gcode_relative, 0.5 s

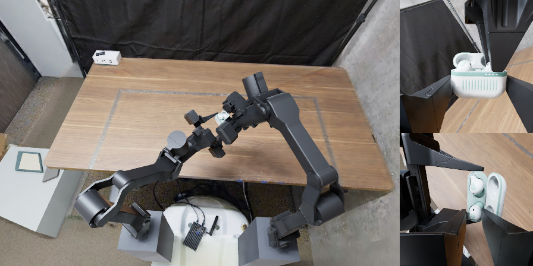R 298 -46 273, 31 49 -82, 79 -61 -6, 17. L 317 -21 260, 70 -71 11, -53 -62 -58, 56. Camera -155 21 898, 55 3 -83, 6 -100 0

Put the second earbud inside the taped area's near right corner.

T1 G91 G1 X1.3 Y-0.6 Z0.7 A-0.2 B0.2 C-0.3 S7.6
T2 G91 G1 X0.2 Y0.3 Z0.2 A0.0 B0.0 C0.0 S45.4
